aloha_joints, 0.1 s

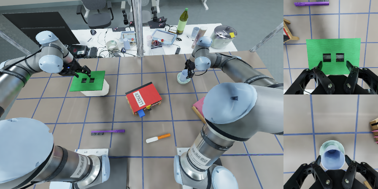R joints 77 -57 84 -117 -91 78, 691 -397 96, -1 0 -100, -100 0 1, 87. L joints -74 -107 -88 -74 91 197, 616 417 222, 0 0 -100, 0 100 0, 88. Camera 181 -34 810, 42 3 -91, -2 -100 -5
[-1.289, -1.873, -1.541, -1.293, 1.582, 3.436, 1.00, 1.350, -1.003, 1.466, -2.045, -1.585, 1.358, 1.00]

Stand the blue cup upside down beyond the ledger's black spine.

[-1.289, -1.873, -1.541, -1.293, 1.582, 3.436, 1.00, 1.350, -1.004, 1.463, -2.044, -1.585, 1.358, 0.54]
